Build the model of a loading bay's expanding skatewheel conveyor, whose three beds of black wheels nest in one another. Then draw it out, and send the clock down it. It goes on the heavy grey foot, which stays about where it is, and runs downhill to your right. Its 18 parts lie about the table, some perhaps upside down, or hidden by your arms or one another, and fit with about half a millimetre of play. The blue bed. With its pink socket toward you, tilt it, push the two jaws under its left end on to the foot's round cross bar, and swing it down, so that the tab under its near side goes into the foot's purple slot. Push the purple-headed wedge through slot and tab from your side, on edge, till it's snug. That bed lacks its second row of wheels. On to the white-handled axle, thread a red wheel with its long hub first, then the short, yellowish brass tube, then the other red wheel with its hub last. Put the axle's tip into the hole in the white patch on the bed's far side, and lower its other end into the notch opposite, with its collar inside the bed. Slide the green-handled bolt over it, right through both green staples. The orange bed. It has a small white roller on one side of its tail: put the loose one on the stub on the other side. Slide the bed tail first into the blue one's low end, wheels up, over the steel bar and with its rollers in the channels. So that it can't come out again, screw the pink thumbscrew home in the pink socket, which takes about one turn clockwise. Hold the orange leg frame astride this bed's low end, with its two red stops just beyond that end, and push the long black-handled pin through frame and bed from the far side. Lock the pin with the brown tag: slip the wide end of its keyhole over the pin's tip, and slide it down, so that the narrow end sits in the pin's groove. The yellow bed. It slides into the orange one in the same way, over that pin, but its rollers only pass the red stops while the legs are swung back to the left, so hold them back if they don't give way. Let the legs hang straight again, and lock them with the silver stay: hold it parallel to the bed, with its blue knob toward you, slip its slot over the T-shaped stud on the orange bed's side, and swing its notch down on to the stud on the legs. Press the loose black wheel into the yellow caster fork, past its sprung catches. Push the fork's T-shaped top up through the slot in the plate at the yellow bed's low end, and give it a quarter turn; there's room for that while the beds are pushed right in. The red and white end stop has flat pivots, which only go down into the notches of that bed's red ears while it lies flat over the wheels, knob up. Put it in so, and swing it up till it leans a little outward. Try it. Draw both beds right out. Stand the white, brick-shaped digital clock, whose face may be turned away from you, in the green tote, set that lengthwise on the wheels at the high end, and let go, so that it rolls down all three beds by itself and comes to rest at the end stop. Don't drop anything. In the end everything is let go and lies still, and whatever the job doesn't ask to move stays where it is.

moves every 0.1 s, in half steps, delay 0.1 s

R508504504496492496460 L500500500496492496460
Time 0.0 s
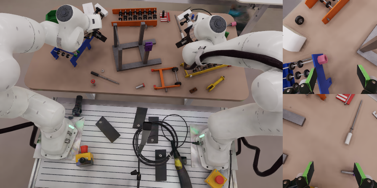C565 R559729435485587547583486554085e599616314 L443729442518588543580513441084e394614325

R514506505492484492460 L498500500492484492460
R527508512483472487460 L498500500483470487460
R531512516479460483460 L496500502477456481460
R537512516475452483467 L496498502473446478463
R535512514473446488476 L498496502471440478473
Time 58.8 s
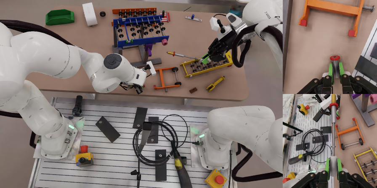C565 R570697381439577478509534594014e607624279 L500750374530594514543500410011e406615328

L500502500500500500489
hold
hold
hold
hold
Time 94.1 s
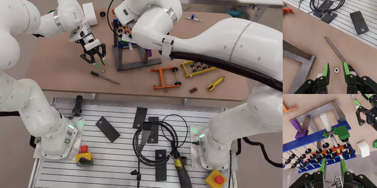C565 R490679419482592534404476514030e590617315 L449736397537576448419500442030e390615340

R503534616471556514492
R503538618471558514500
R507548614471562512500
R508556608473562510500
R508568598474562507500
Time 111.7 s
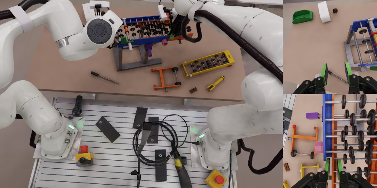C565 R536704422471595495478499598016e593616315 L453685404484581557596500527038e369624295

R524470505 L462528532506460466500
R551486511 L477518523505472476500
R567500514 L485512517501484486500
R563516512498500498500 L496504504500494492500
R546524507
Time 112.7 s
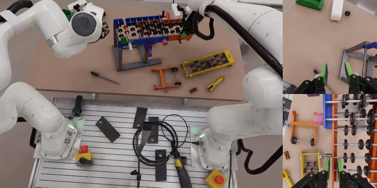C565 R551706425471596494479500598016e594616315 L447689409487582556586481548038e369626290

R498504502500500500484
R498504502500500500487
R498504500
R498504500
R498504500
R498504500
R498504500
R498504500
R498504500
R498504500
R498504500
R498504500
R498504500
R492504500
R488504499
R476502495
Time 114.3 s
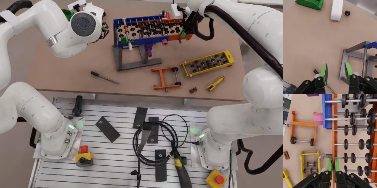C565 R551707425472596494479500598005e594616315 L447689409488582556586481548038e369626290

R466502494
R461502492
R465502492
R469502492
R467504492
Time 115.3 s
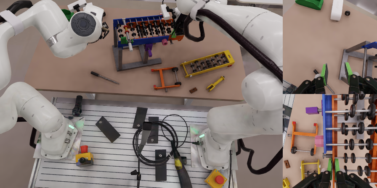C565 R540705423472596495479499598005e593616315 L447689409488582556586481548038e369626290

R496506498
R496506498
R496506498
R496506498
R496506498
R496506498498500500514
R496506500498500500513
R496504500498500500512
hold
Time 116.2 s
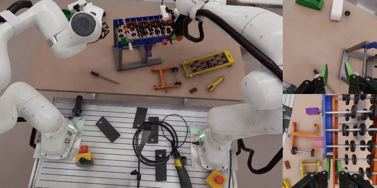C565 R539707423472596494479500598018e593616315 L447689409488582556586481548038e369626290

R504488500
R508484500
R514468493500500496500
R519458487500502494500
R522468461501504484500
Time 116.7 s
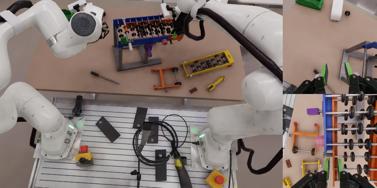C565 R540701422473596494479500598017e593616312 L447689409488582556586481548038e369626290

R523486441503506476500
R513524415504506470500
R507550403504506470500
R503578404505506478509
R497586412505506486509
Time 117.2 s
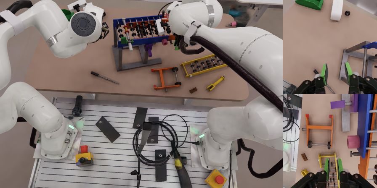C565 R542709401496600497484502599019e592618296 L447689409488582556586481548038e369626290

R495590416504506492507
R491588418504504496500
R492576426
R496566432502504500500
R495548448
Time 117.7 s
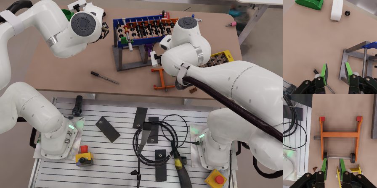C565 R541730382500600499487501599027e593622284 L447689409488582556586481548038e369626290

R494536458
R497520474
R499512484
R500504494
hold
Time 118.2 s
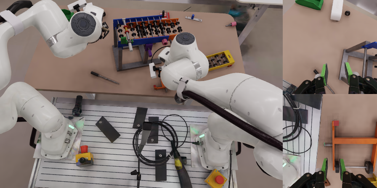C565 R540737374500600500488500599027e595623280 L447689409488582556586481548038e369626290

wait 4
R500510500
R500522500
R502542502
R500554502
R500550504
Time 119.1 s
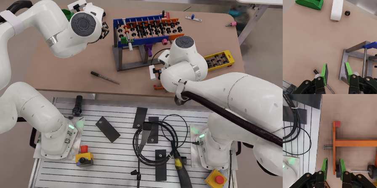C565 R540745373500600499488501599027e594622284 L447689409488582556586481548038e369626290

R500540504
R500524502
R500518500
R498508502
R500504502
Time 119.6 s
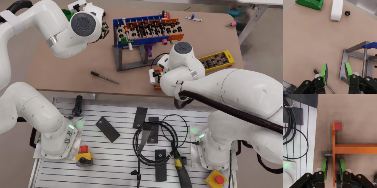C565 R540751373500600500488500599027e592620290 L447689409488582556586481548038e369626290

R500502502500500500474
R500500502500500500474
R500502502500500500477
R500502502500500500486
R500502502500500500494
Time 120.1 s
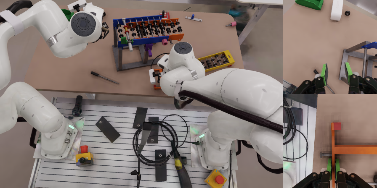C565 R540751374500600500489500599006e592620289 L447689409488582556586481548038e369626290

R500502502500500500494
R500502500500500500495
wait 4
R502494500
R502486502
R519464509
R535444518
R564432532
R580432541
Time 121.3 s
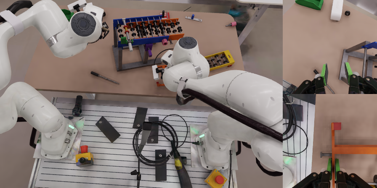C565 R545743376500600500489500599006e593621284 L447689409488582556586481548038e369626290

R597444557502500500495
R602452564
R600472574
R597480583
R590496595
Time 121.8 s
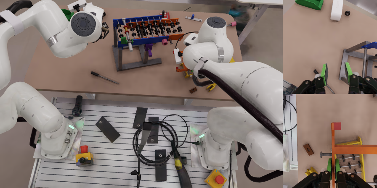C565 R573732395500600501489499599006e593622286 L447689409488582556586481548038e369626290

R586500599
R576504604
R572504608
R560516607
R554526601498500500495
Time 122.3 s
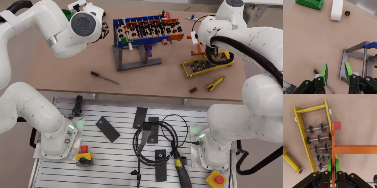C565 R593734422499600501489499599006e595617313 L447689409488582556586481548038e369626290

R541536586
R534538574498498498495
R525536555
R520532543
R518528529
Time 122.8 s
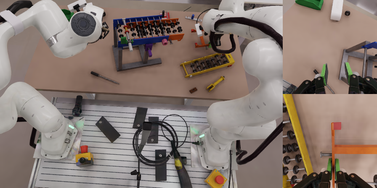C565 R600744438499600500489500599006e600619335 L447689409488582556586481548038e369626290

R513526519
R507522512
R504516506
R504508502
R504504502
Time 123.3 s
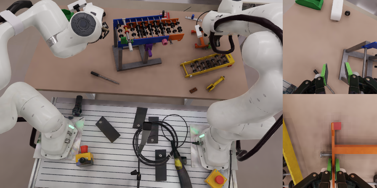C565 R601751441499600500489500599006e602621342 L447689409488582556586481548038e369626290

R504502500
R504502500
R504502500
R504502500
R504502500
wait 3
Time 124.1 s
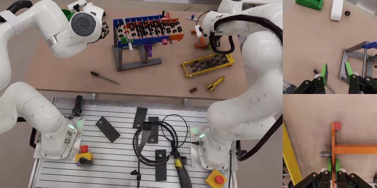C565 R602751442500600500489500599006e602621342 L447689409488582556586481548038e369626290

hold
hold
hold
R500500500500500500519
R500500500500500500519
R500500500500500500518
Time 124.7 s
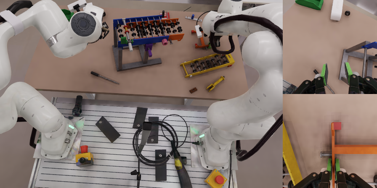C565 R602751442500600500489500599016e602621342 L447689409488582556586481548038e369626290

R500498500500500500509
R500490500
R500482500
R506460506498500502500
R513446511496500504500
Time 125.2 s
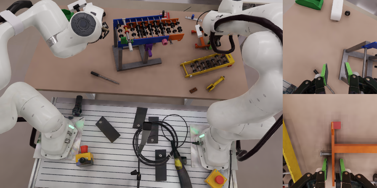C565 R602749442500600500489500599025e602621342 L447689409488582556586481548038e369626290

R530438534493498514500
R545440554491498521500
R567458580490498529518
R573476592490498531518
R580494598492498531515
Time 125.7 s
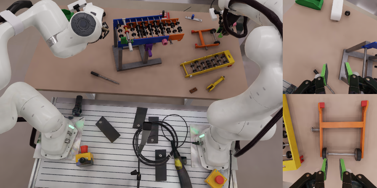C565 R616736457481598493488505599036e609627351 L447689409488582556586481548038e369626290

R586498595496498530506
R581498588499500526500
R579498580501500524500
R562494563503500516500
R549492551505502512500
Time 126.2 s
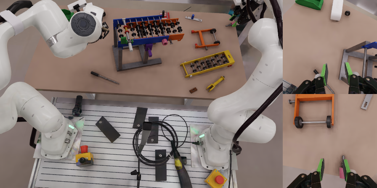C565 R638738478461592492487503599042e624646371 L447689409488582556586481548038e369626290

R528492530504502508500
R515494517502500506500
R504496506
R498494504
R498492500
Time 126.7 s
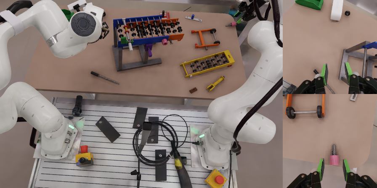C565 R643738482458591494488501599042e628654376 L447689409488582556586481548038e369626290

R498494500
R500494500
R500494500
R500494500
R498494500
R498494500
R498496500
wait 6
R500510500
R500522500
R500542502500498500500
R500554504500496500500
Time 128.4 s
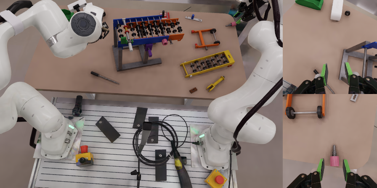C565 R642740482458590494488501599042e629655376 L447689409488582556586481548038e369626290

R502550504
R502538504
R502522502
R500518502
R500510502
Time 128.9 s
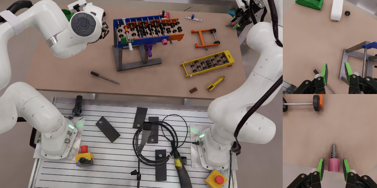C565 R642750482457590494486501599042e629658378 L447689409488582556586481548038e369626290

R502506502
R502502502500500498460
R502500502500500498460
R502502502500500498461
R500502500500500498470
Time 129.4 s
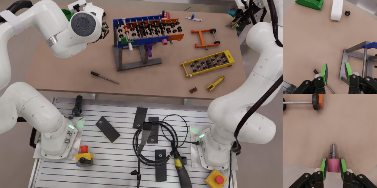C565 R642750483458590494486500599028e629659378 L447689409488582556586481548038e369626290

R500502500500500498476
R500502500500500500476
R502502500500500500476
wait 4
R500494502
R500486502
R490468497498504494490
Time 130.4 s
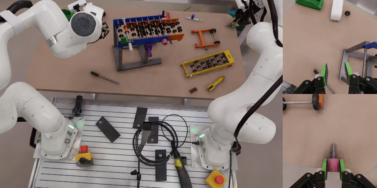C565 R642750483458590494486500599025e629658378 L447689409488582556586481548038e369626290

R481456491493508490490
R455448477487516479490
R438452467480524471490
R415452453480528461490
R409450445481532455490
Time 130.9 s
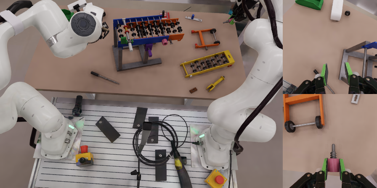C565 R631738478471595488502513599025e620646373 L447689409488582556586481548038e369626290

R410448435487534453490
R414446433493532452490
R420444428501530454490
R420442426505528454490
R421442420513526455490
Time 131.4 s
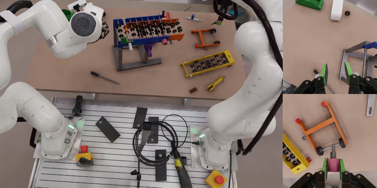C565 R605722460512598484539510591025e601627353 L447689409488582556586481548038e369626290

R423442418520524457490
R427446414528522460490
R427450412534520464490
R427458408540518470490
R426462404547516473490
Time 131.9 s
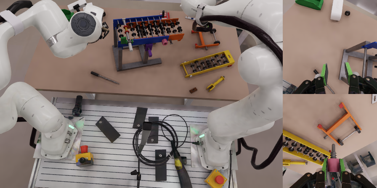C565 R585708440541591501554475581025e595618329 L447689409488582556586481548038e369626290

R428472404551512481490
R426480404555510487490
R425492406558508495490
R421498408558506501490
R413506415555502509490
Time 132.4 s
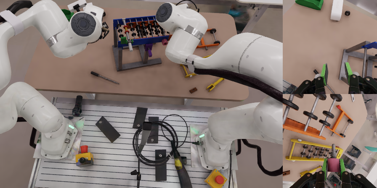C565 R564702415554576537556435552025e596617299 L447689409488582556586481548038e369626290

R409510421555500513490
R414514435547500517490
R419516445541500518490
R434512470531498514490
R447510483523498511490
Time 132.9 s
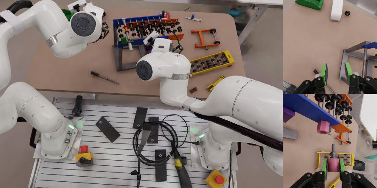C565 R540705397544560567566428522025e598622283 L447689409488582556586481548038e369626290

R468508506512500507490e485494517
R477504519508500504490e483490525
R489500521
R495498516
R498498508
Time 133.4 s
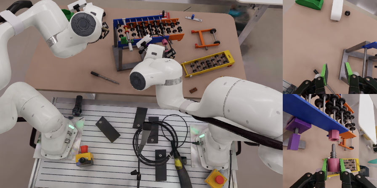C565 R533706398541555572569429515025e594621285 L447689409488582556586481548038e369626290

R498500504
hold
hold
hold
hold
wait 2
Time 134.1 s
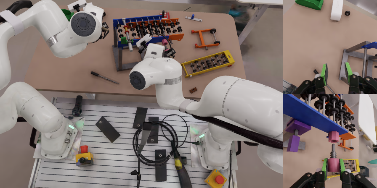C565 R533706399541555572569429515025e593621285 L447689409488582556586481548038e369626290

hold
R500500504496502500490
R500502508494504500490
R500502506496504500490
hold
R502500496
R504498498
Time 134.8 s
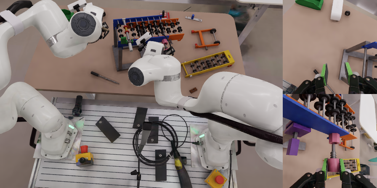C565 R533707400542557570569430515025e592620288 L447689409488582556586481548038e369626290

R504498498
hold
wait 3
R500500504
R498500508
R497500512
